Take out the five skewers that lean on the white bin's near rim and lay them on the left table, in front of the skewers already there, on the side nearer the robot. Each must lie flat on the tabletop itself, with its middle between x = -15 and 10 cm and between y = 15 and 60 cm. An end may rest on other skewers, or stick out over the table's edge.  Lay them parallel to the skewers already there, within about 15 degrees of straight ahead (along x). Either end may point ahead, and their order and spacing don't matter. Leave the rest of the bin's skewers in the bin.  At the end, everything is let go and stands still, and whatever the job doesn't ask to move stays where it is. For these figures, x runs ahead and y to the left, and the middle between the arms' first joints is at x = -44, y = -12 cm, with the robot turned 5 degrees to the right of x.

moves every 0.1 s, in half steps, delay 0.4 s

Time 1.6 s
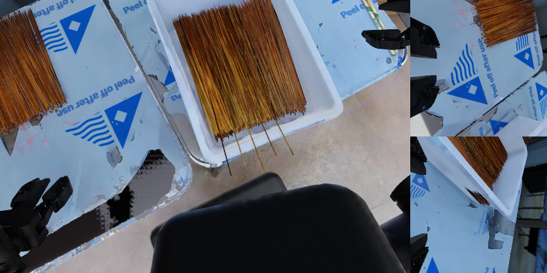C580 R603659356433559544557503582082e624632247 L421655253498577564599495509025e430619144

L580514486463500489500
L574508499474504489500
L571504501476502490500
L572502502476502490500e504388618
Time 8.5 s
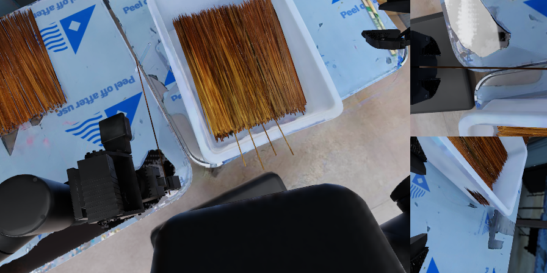C580 R603659356433559544557503582082e624632247 L481663248524597502593476529002e400587194

L438528467496492507498
L438528467497494505498
L437528469497494505498
L437528469496494507498
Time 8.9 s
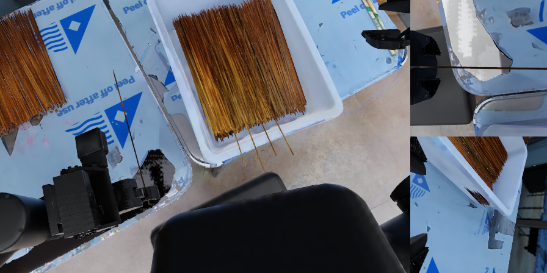C580 R603659356433559544557503582082e624632247 L468668242520598502592481533002e399585182

L439528470496492507498
L440528468496492505498
L438528467496494505498
L437528469497494505498
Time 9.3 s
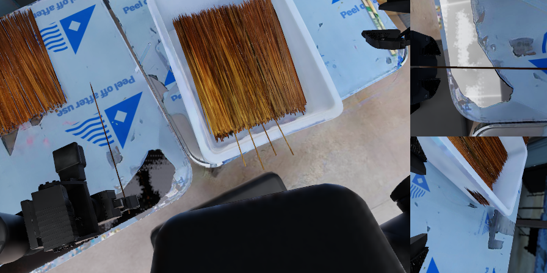C580 R603659356433559544557503582082e624632247 L457673237516599501592485537002e400584173

L440528468497494505498
L438530467497494505498
L438528467497494505498
L438528467497494505498
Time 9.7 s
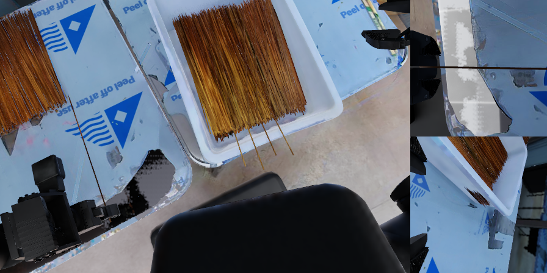C580 R603659356433559544557503582082e624632247 L442679231511599500590490542002e402583165

L438528467497494505498
L438528467497494505498
L456522476496496503498
L457522474496496503498
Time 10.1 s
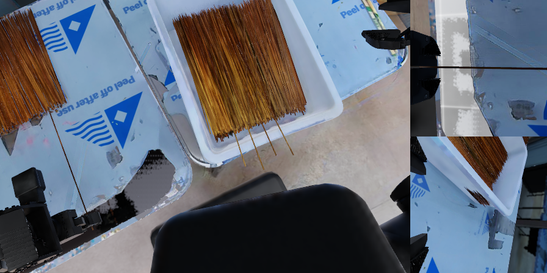C580 R603659356433559544557503582082e624632247 L431684226508600500589493545002e403582159

L447526472498496504498
L438528467498496504498
L455520473
L468524480
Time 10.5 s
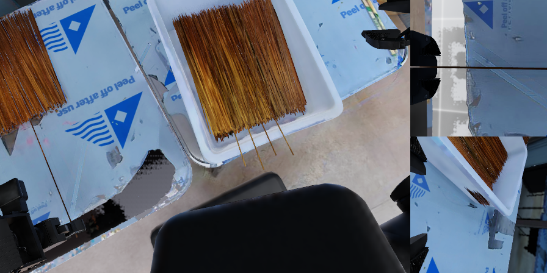C580 R603659356433559544557503582082e624632247 L418689220504600498588497548002e405581156

L477528484
L479530483497500501498
L484524488
L487520489
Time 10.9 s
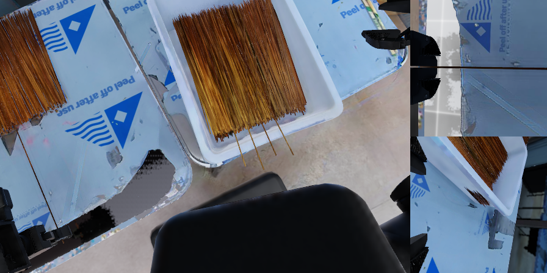C580 R603659356433559544557503582082e624632247 L409693216502600498587499550002e405581155

L490516493
L493514492
L494512495
L495512493
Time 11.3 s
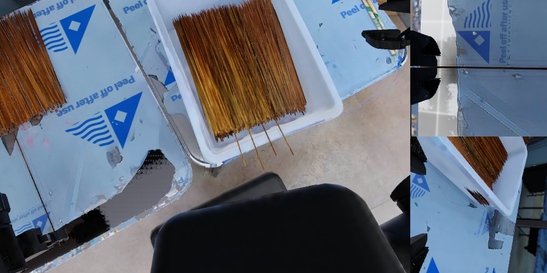C580 R603659356433559544557503582082e624632247 L404698213502600498587499550002e405581156

L494510495
L496510494
L499508497500500500514
L502506496500500500512
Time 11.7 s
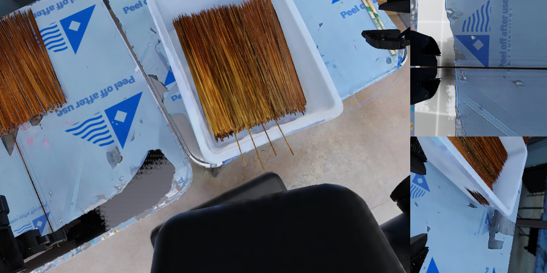C580 R603659356433559544557503582082e624632247 L402700212502600497587499550002e404582157

L501504498500500500510
L502504496
L502502496
L502502496
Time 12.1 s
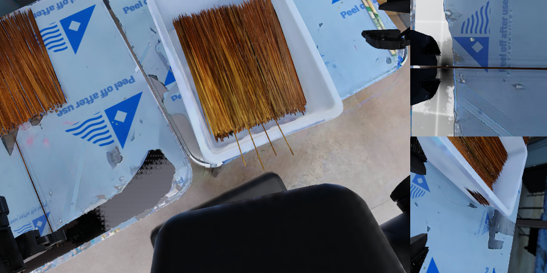C580 R603659356433559544557503582082e624632247 L401702212502600498587500550006e404582157

hold
hold
hold
hold
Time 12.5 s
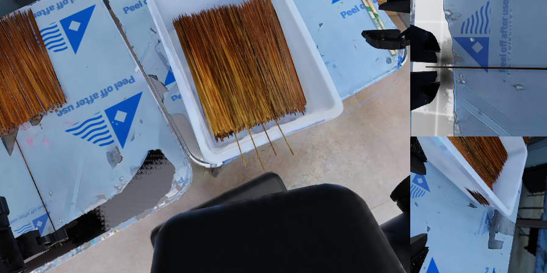C580 R603659356433559544557503582082e624632247 L401702212502600498587500550013e404582157

L505480503500500500510
L509462504500500500510
L539438526501500498508
L566424539500502496500
L587422549502506492500
L587426549504506493500
L592428548502506492500
L592430548502506492500
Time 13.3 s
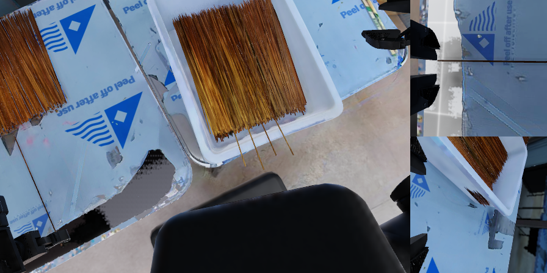C580 R603659356433559544557503582082e624632247 L405696212502600496586500550021e405581155

L592430549501508489500
L591428547501508489500
L591430547501508489500
L593430546502508487500
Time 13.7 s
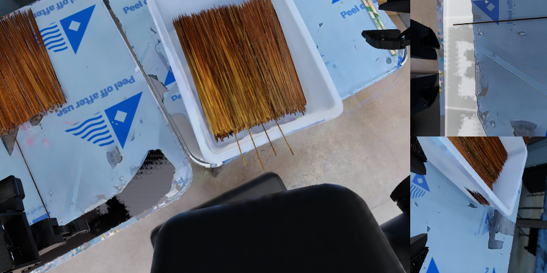C580 R603659356433559544557503582082e624632247 L425679221508600495588495547022e404580156

L580446541503506490500
L567462535502506492500
L561470530501506494500
L563476531501506494500
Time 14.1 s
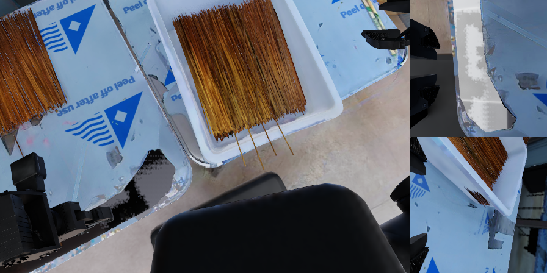C580 R603659356433559544557503582082e624632247 L444666229516598494589488543022e402581164

L565482532501506494500
L566486530501506494500e493488568
L566492530501506494500e496486572
L564496529498506495500
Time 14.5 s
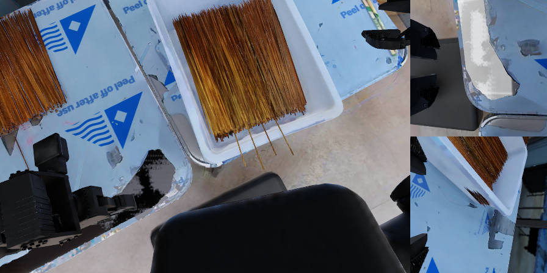C580 R603659356433559544557503582082e624632247 L459658236522597494590482540022e400581174

L566500528499504493500
L568500529499504493500
L569500527498504495500
L570500530501504494500
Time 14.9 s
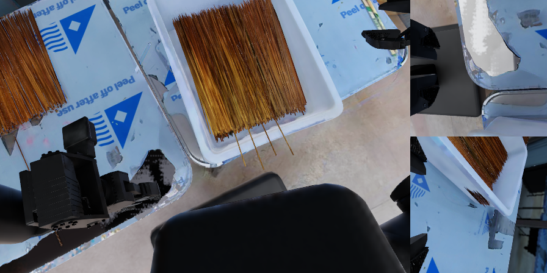C580 R603659356433559544557503582082e624632247 L470656242526596494590478537022e399580185

L568500529501504494500
L567500531500504496500
L569500532500504496500
L549498522
